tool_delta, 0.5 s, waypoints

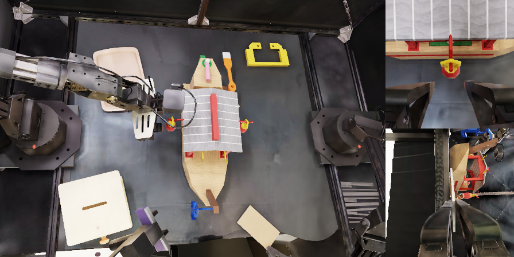R 384 859 -72, -75 0 66, -2 -100 -3, 3. L 44 733 266, 53 85 2, 2 1 -100, 38. Camera 861, 17 93 32, 98 -18 0

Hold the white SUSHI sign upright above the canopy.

R500563517501498504497 L500500500500500500501
